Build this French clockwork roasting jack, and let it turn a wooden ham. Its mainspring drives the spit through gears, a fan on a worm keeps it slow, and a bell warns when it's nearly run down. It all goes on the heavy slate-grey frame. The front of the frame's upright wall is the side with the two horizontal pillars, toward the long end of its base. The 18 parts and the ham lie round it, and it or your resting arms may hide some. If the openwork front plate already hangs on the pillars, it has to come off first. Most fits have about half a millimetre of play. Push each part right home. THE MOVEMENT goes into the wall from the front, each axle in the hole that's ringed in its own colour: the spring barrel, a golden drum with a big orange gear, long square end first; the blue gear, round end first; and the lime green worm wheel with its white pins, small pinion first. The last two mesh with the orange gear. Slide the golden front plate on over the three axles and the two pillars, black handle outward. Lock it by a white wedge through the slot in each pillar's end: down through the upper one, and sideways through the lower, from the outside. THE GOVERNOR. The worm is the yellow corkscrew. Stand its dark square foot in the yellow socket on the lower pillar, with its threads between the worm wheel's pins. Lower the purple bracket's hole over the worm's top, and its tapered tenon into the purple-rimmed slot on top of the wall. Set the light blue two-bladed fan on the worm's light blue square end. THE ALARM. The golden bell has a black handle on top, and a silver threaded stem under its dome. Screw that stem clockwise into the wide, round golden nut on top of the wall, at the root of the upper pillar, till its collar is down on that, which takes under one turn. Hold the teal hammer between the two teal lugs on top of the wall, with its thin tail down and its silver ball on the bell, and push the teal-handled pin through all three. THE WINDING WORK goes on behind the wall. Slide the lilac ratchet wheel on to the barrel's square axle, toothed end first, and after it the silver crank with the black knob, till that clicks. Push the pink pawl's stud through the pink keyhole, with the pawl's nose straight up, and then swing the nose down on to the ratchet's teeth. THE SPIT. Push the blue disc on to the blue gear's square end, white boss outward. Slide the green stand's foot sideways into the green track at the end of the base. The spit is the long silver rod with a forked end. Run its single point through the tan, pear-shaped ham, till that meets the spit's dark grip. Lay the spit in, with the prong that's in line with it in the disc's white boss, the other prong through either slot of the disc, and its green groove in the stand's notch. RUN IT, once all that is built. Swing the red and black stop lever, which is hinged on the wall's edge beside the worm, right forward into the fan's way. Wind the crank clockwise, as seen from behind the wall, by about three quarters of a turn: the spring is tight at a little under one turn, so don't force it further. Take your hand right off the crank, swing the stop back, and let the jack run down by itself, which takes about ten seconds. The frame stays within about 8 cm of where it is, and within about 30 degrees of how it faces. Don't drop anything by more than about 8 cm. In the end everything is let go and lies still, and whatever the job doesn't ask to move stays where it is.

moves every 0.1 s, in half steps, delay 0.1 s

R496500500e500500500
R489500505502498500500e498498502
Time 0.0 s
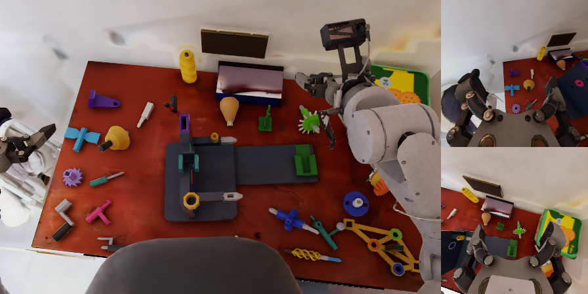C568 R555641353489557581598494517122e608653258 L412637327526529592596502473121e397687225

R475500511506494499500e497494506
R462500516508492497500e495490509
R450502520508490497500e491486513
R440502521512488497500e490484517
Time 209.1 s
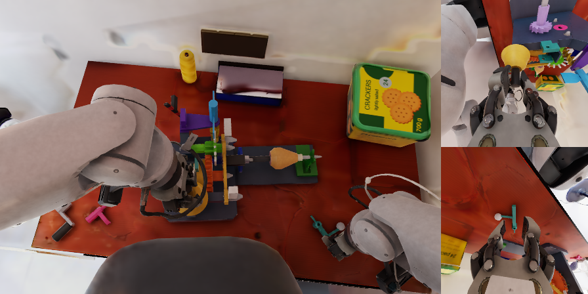C568 R570698273496600500420497440037e594574230 L487650293527596498510499599018e408573249

L500504498498524500490
L500504500500512500517
L500502500500504500517e488520517
L500502498500494500514e485518514
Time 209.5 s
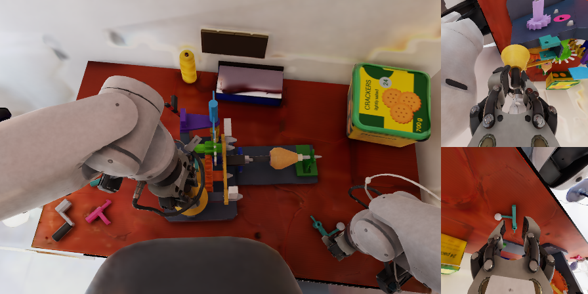C568 R570698273496600500420497440037e594574230 L487650293526597494524499597025e408575252

L506498497500488498500
L504496496498476498500
L502496498500464498500
L500498500500460500500
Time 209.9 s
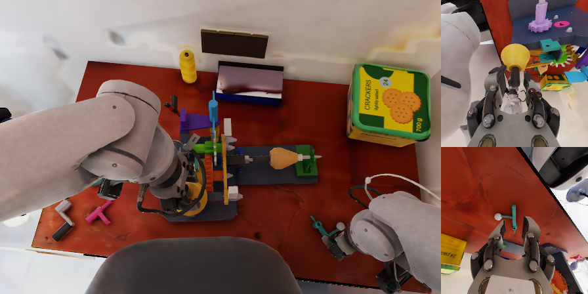C568 R570698273496600500420497440037e594574230 L487650293526596498511499599033e406577252

L502498498500462500500
L500500498500462500500e495496489
L502500498500462498500e493496489
L504498496500462498500
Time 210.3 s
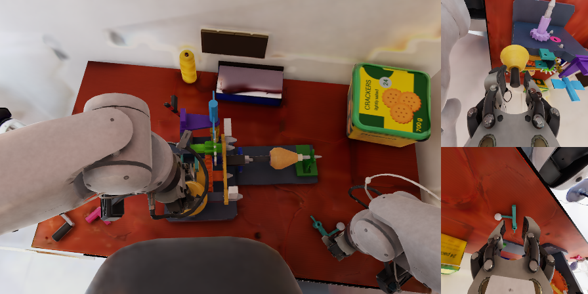C568 R570698273496600500420497440037e594574230 L486650294525597506482499598033e406574249

L502498498500462500500
L500498498500462500500
L502500500502462498500
L502500500502462500500
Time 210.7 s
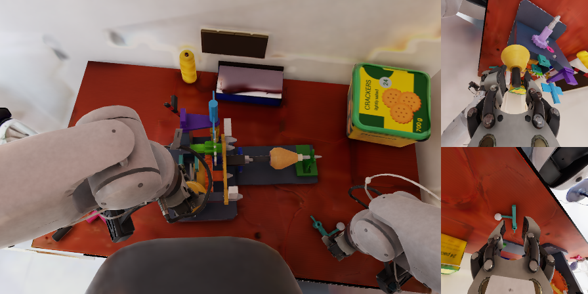C568 R570698273496600500420497440037e594574230 L485650293523596513455499589033e406572246

L500500498500460500500
L502498498500460500500e508494495
L502498500500462500500e508496497
L504500498500464498500
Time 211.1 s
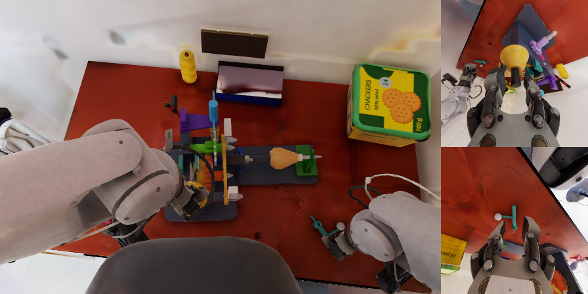C568 R570698273496600500420497440037e594574230 L484650293517597520428499569033e409570244

L502500498502462500500
L502498498502462500500
L502498498502462500500
L502498500500462500500
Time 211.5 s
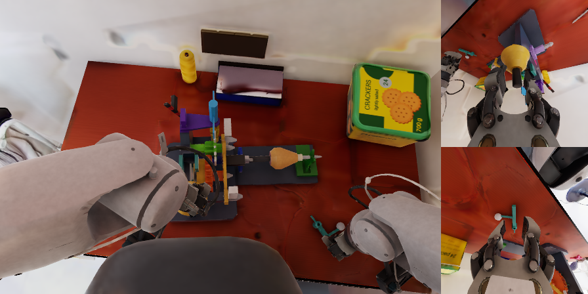C568 R570698273496600500420497440037e594574230 L484650292512596524413499549033e411568243

L502500500500464500500
L502498502502472500500
L502498500502478500500e526482479
L504498500500488500467e527478471
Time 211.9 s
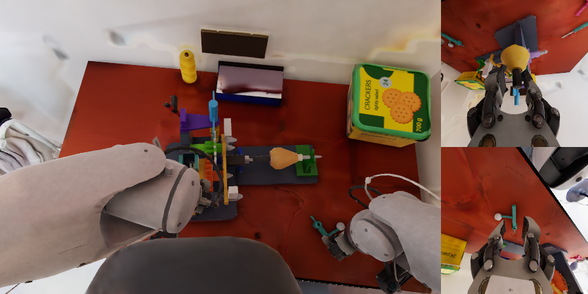C568 R570698273496600500420497440037e594574230 L484651291506596526404499528033e414567243

L498496504502496500467
L498496504502498500480
L498498502502498500483e505494489
L500498502502500500483e507494489
